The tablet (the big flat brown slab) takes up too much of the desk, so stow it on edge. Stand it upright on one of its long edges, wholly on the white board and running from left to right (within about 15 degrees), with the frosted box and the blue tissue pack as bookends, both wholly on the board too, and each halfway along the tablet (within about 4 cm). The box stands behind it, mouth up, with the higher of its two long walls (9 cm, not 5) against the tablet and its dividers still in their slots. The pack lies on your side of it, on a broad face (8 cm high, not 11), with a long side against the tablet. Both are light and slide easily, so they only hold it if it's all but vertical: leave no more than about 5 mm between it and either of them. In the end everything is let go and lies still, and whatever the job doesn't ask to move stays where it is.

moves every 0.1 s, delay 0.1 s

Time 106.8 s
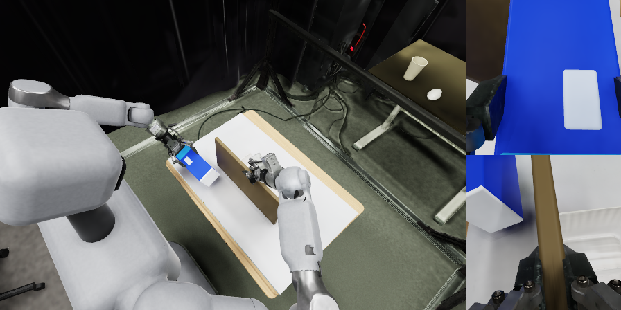C556 R510731383456572554576499564016e544680250 L459745399571564470435542437071e334647398

R502507500e503492501 L509504460511502487490
R502506500e504489500 L509504460511502486490
R503505498 L510506460511502486490
R503504498 L510508460511502487490
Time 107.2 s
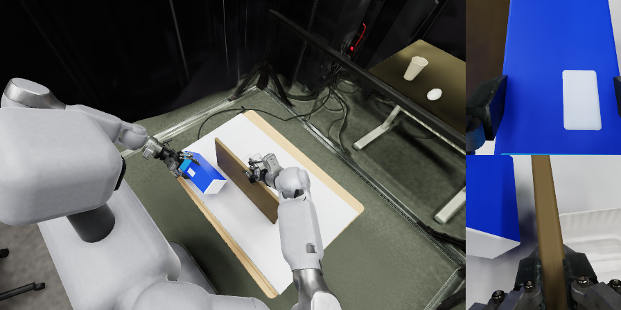C556 R510732384455571554576499565016e544678251 L463746386583552480446566449071e333646397

R503504498 L511509459511502486490
R503504498e503490500 L511510461511502486490
R503504498e504487500 L510513462510502486490
R502504498 L511513463511502486490
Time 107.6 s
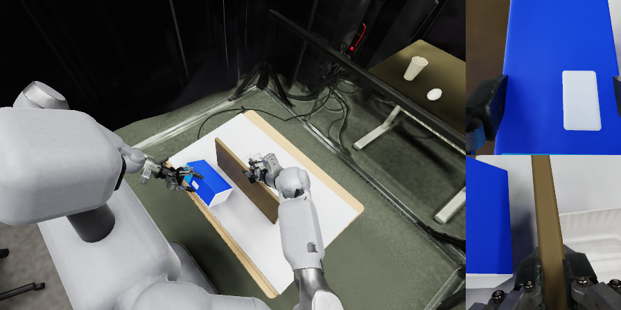C556 R510732384455571554576499565016e545676251 L469748373592536487461585464071e338654402

R502503498 L510517466511501487490
R501503499 L510517466511502486490e519553501
R501503499e504488501 L510519467512502486490e518556495
R501503499e504486501 L511520472512500486490
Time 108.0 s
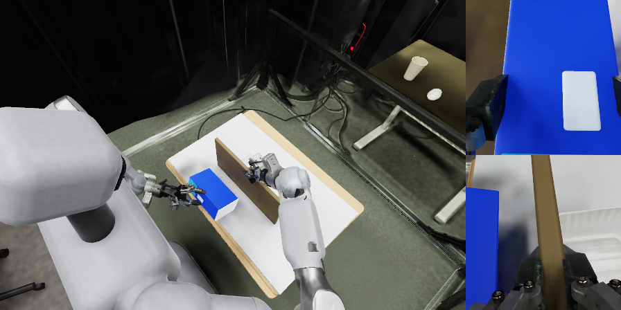C556 R510732384456571554576499565016e545675251 L474753360598518490480596481071e348672405

R501503499 L512519472512501487490
R501502499 L511520473511502487490
R500502499 L508520479508501491490
R500502499e503487501 L505522485506501495490
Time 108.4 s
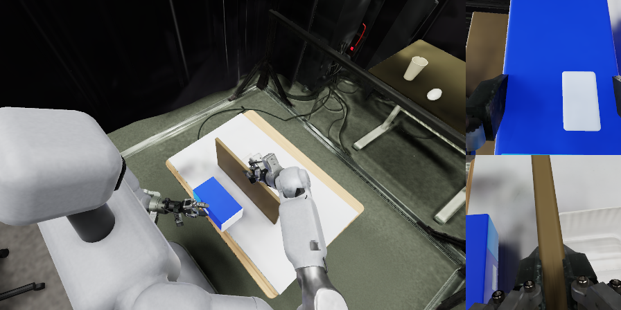C556 R510732384456572554576498565016e546672251 L479760349600499491501600498071e356693400

R500502499e504486501 L502516491504501497490e502519487
R501502499 L502512494e498514488
R500502499 L501506498500500499519
R500502499 L501501497500501499519
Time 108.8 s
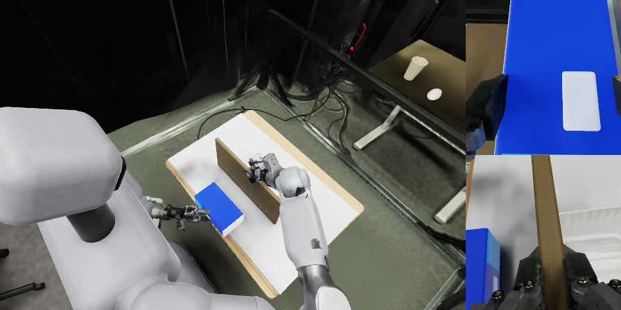C556 R510732384456572554576498565016e547669251 L480765347599497490503600501072e358699397

R500502499 L500500497500501500515
R500502499 L500501497500500500506
R500502499 L500501497
R500502499 L500501497
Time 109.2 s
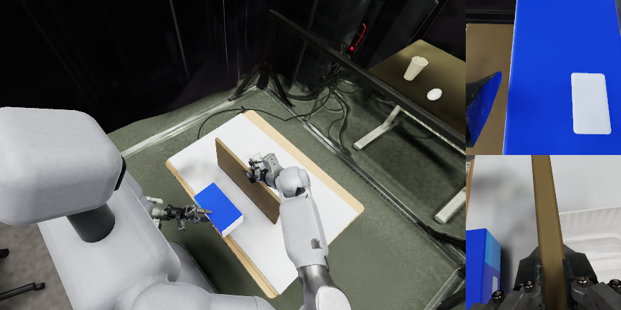C556 R510732384456572554576498565016e547669251 L480764347599496490504600501088e358700396

hold
R500502499 L491501495
R500502499 L481501491
L475502489501501501500
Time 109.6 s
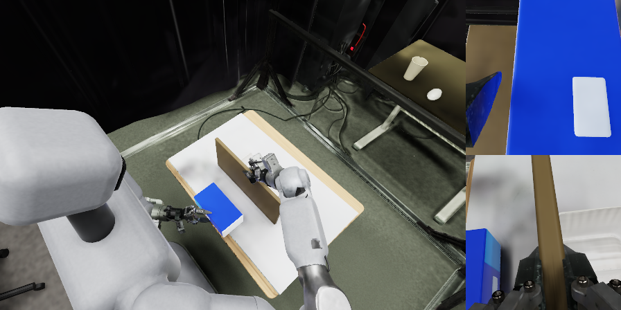C556 R510732384456572554576498565016e547669251 L478764345599496490504600501088e357700396

R500502499e503487502 L475502490502501502500
R500502499e503485502 L485501494506500506495e484488498
R501502499 L494501496510500510495e484485500
R500502499 L501496501512499510490
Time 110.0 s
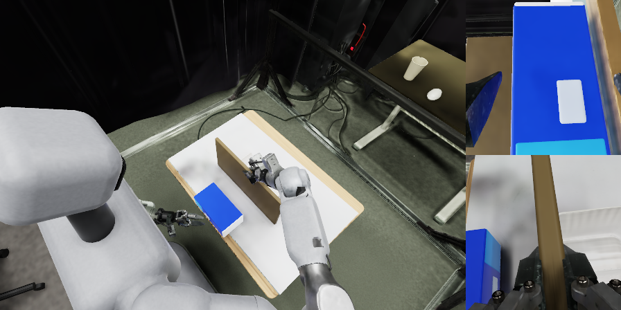C556 R510732384456572554576498565016e548666251 L471766342599504489497600508086e352696396

L502495501512499510493
L501495499512500510490
Re502488502 L500495498513500510493e489489500
Re502487503 L500496498513500510490e487492496
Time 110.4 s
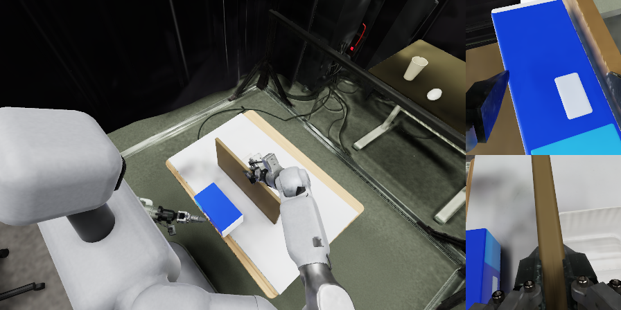C556 R511732384456572554576498565016e548665251 L471767342597523492480593530074e349690398

R500502499 L500496500511499510493
L501496500509499508492
L502495500508500506495
L501497499505500504500e489501491
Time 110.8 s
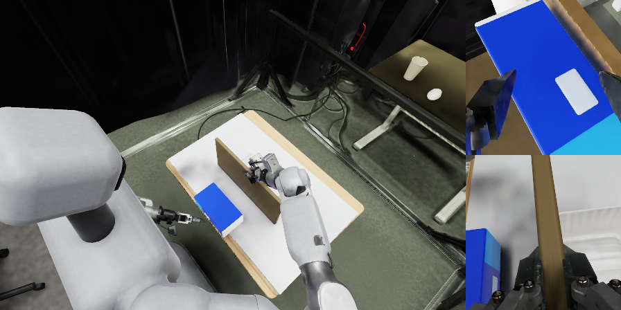C556 R510732384456572554576498565016e548663251 L471767342594535497469585543066e347689397

Re502489503 L501497499502500502500e486502488
Re502489503
R500502499
hold
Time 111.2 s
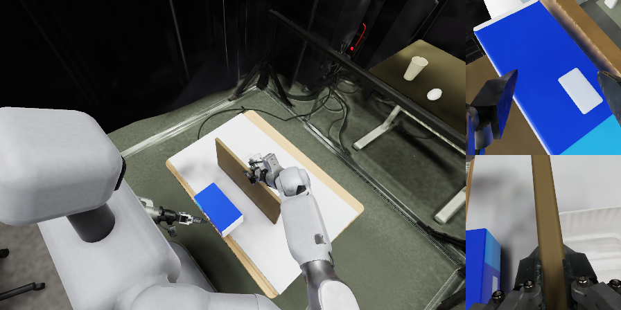C556 R510732384456572554576498565016e549661252 L471767342593538498467583545065e344689395

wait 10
L505501505
L509502511
L516500517501501500500
L520500519e498504496
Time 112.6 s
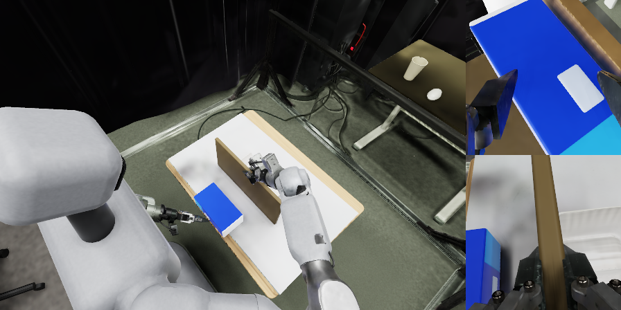C556 R510732384456572554576498565016e549661252 L474767344592539497467583545065e344689395

L523499522e497507493
Re501489503 L523501522
R501502500499500501525e501488504 L523500521
R501502500499500501525 L524499521500499499500
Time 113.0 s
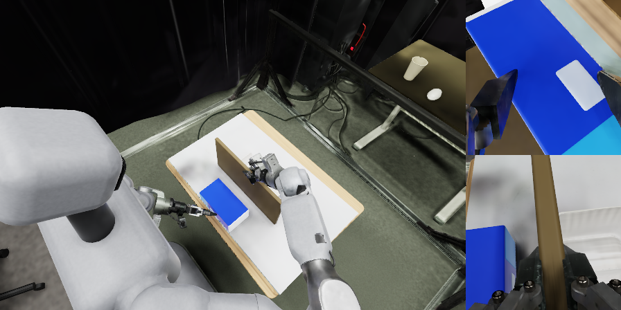C556 R511732384456572554576498565017e549660252 L481767351592539496467582546065e345691394

R501500501500500501521 L523499520e505511497
R498495503501500501507 L521499517e505511495
R499496502 L515500514
R499496503 L511501510
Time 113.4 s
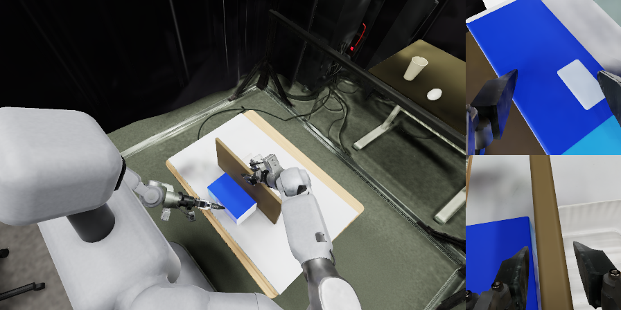C556 R511734383456573553577499564039e549658253 L489767358592538497467583546065e347694394

R499495503e501489504 L509500508
R500497502e501489504 L508500507
R502499501 L505500505
L503500503
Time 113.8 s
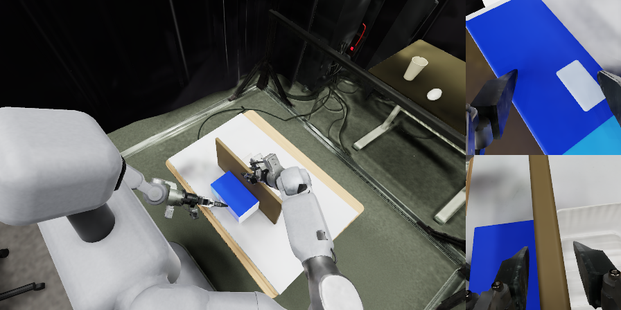C556 R511733384456572553577499564039e549656253 L492767360592538497467583546065e348695394

L502500503
L502499503
L503499503
L502500502
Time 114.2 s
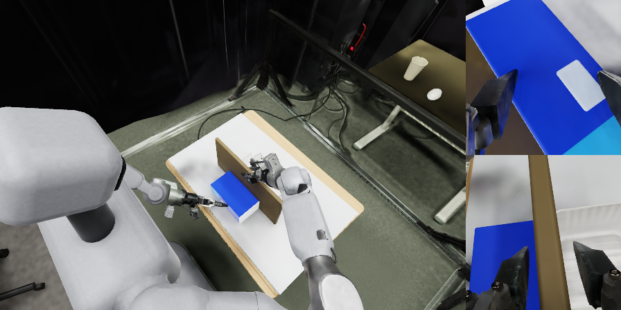C556 R511733384455572553577500564039e549656253 L492767360592538497467583546065e348695394

L501500502
hold
hold
R503491496500500500510 L492494499
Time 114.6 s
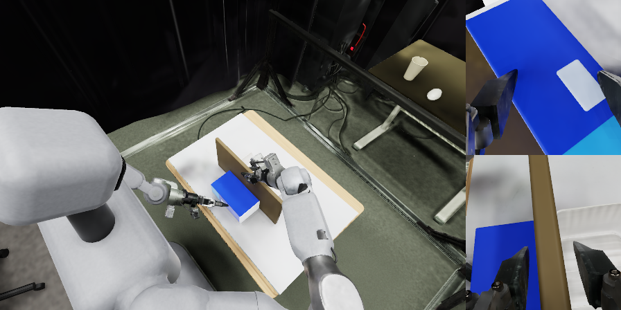C556 R511733384455572553577500564039e549655253 L492767360592538497467583546065e348694394

R506482492500500500510 L483489496
R511472489500500500522 L474478495500500500506
R512466487500500500517 L471470494499500500506
R513464487501500499526 L473464497499501500516
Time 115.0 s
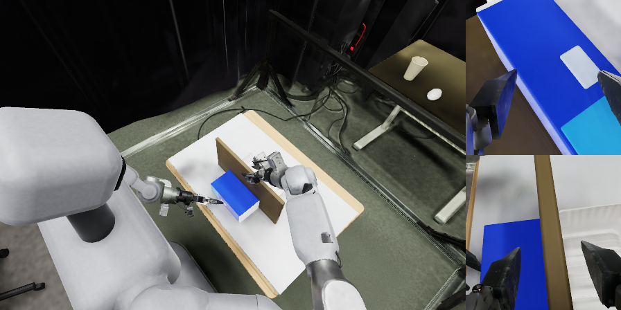C556 R514725381455572553576501565056e549652250 L485762362592538499466582546067e344687396

R513464486501500499518 L476462498499501500514
R511469488501500500521 L480467499499501500516
R510474490501501500513 L483473497499501500510
R506486494500501500508 L491485497499501500506e493482499
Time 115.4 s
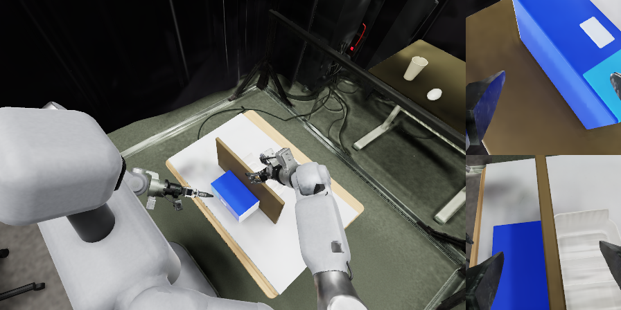C556 R518713376455572554576500565082e549647244 L476749363592538499466582546085e338671399

R502494498 L497495495
L498500495
L499500494
L499500495
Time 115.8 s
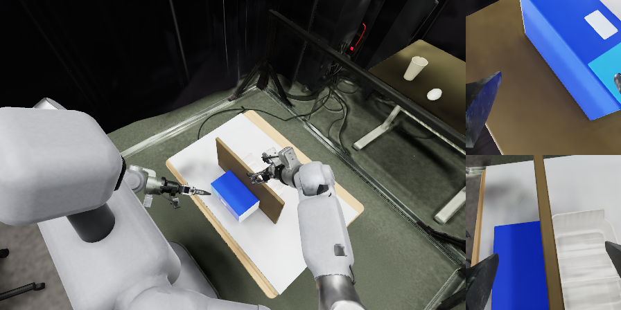C556 R519710375456572554577499564087e549646242 L475746364592538499467582546088e337667399

L499500495
L499500496
L499500497
hold
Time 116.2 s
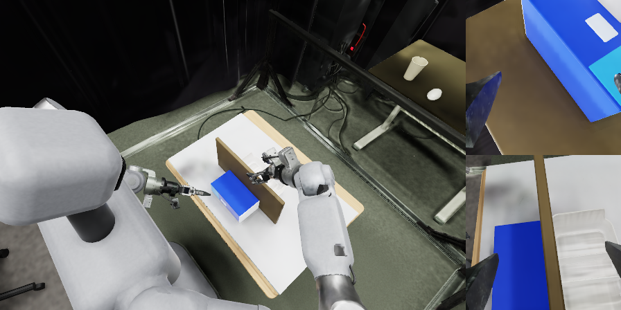C556 R519710375456572554577500564087e549646242 L475746363592538498467583546088e337667398

hold
hold
hold
hold
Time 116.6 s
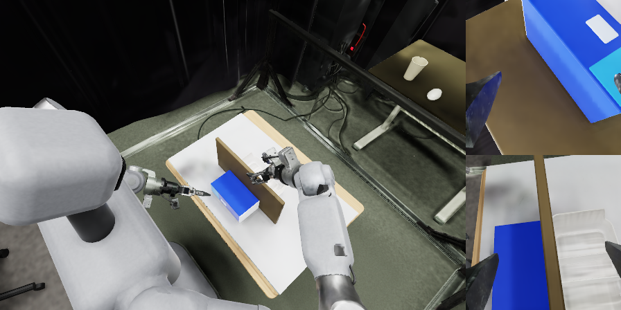C556 R519710375456572554577500564087e549646242 L475746362592538498467583545088e337667398

hold
hold
hold
hold
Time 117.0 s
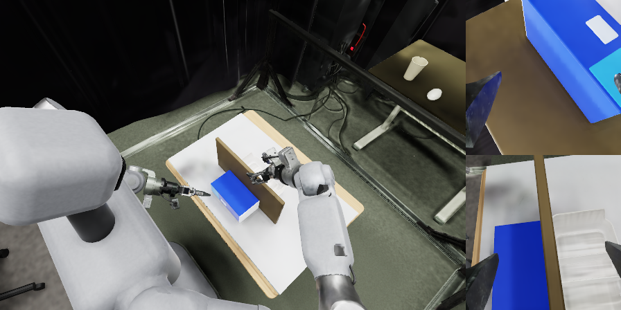C556 R519710375456572554577500564087e549646242 L475746362592538498467583545088e337667398

hold
hold
hold
hold
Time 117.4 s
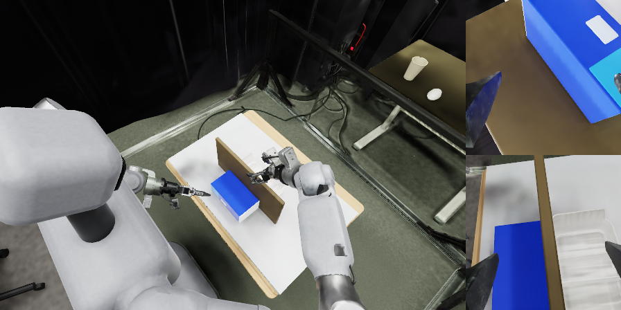C556 R519710375456572554577500564087e549646242 L475746362592538498467583545088e337667398

done
